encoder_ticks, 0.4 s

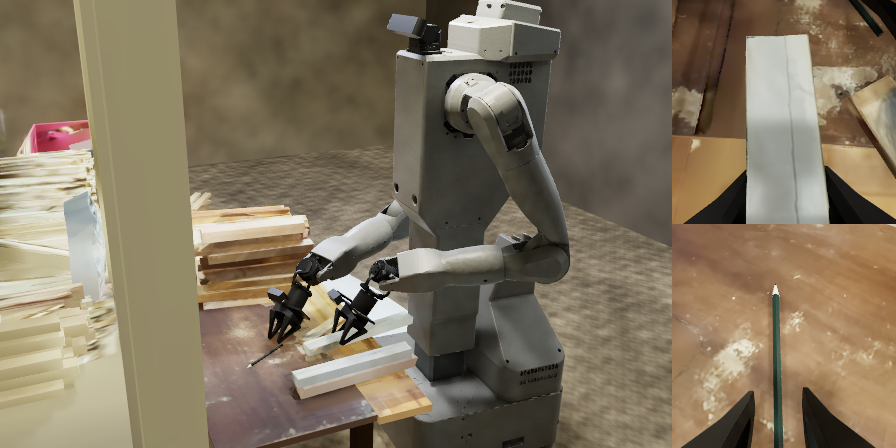R joints 0 -3 29 85 2 -35 6, 547 75 40, 63 42 -66, 56 -83 1, 29. L joints -25 11 -20 -111 28 36 -37, 384 134 40, 64 7 -76, 12 -99 0, 44. Camera 946 1710 979, -31 -89 -34, -94 33 0
2046,2009,2376,3020,2065,1652,2119,29,1758,2179,1817,785,2372,2454,1630,44

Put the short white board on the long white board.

2063,2000,2374,3074,2063,1652,2120,30,1782,2207,1873,758,2404,2493,1653,0
